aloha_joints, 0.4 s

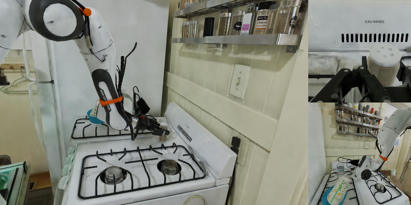R joints -2 34 20 -120 -142 129 -29, 697 133 55, 91 -19 -36, -21 -98 0, 44. Camera 260 -556 470, 44 84 -32, 89 -45 6
[-0.029, 0.596, 0.342, -2.092, -2.474, 2.257, -0.498, 0.50]

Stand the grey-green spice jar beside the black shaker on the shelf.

[-0.037, 0.492, 0.352, -2.142, -2.433, 2.295, -0.521, 0.03]
